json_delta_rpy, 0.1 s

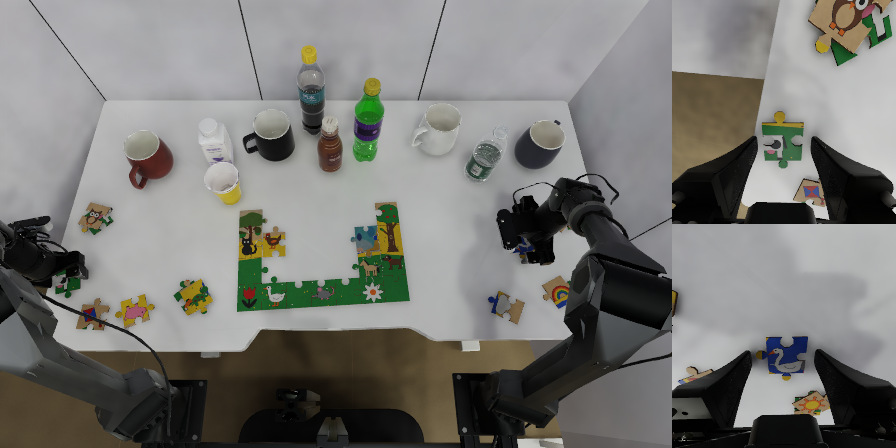R 314 -419 13, 2 -2 -100, 99 10 2, 80. L 247 549 13, -1 -1 -100, 22 -97 1, 67. Camera 0 -8 850, 39 -1 -92, -1 -100 0

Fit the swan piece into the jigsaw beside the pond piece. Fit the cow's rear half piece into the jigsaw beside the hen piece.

{"right": {"position": {"x": 0.2, "y": -0.2, "z": 0.3}, "grip": 0.79}, "left": {"position": {"x": -0.2, "y": -0.3, "z": -0.1}}}
